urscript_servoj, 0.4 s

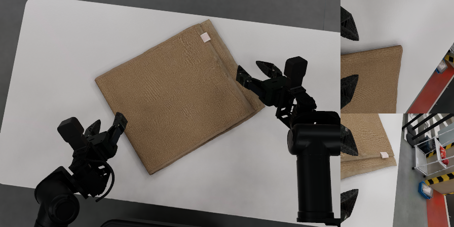R joints -37 -17 18 -61 -27 39 25, 665 -148 68, 63 52 -57, 42 -85 -31, 60. L joints 12 18 -2 -121 71 36 50, 455 227 69, 71 1 -71, 40 -83 38, 60. Camera 255 22 1312, 19 3 -98, 14 -99 0
servoj([-0.6521, -0.2993, 0.3171, -1.0628, -0.4696, 0.6848, 0.4312]) # right
rq_move(92) # right
servoj([0.2049, 0.3202, -0.0385, -2.1180, 1.2338, 0.6251, 0.8753]) # left
rq_move(90) # left

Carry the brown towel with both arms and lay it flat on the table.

servoj([-0.7076, -0.3066, 0.3910, -0.9652, -0.5129, 0.6422, 0.4429]) # right
rq_move(91) # right
servoj([0.1768, 0.3525, -0.0695, -2.0769, 1.2931, 0.5896, 0.9003]) # left
rq_move(91) # left
